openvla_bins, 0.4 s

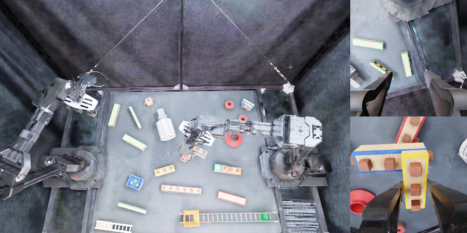R 92 103 984, 1 37 93, -86 -46 20, 31. L -370 -16 908, 2 39 92, -94 -30 15, 56. Camera 1056, -2 -40 -92

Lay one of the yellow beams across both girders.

122 147 122 128 106 74 0 128 128 128 128 128 128 242
